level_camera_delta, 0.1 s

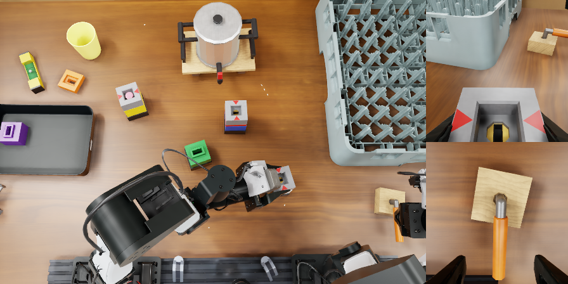R 425 798 83, -1 98 19, 100 1 0, 54. L 149 817 167, 94 25 25, 26 0 -97, 52. Camera 898, -1 95 30, 100 1 0

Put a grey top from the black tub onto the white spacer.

R500500500500500500499 L502501508501496500489
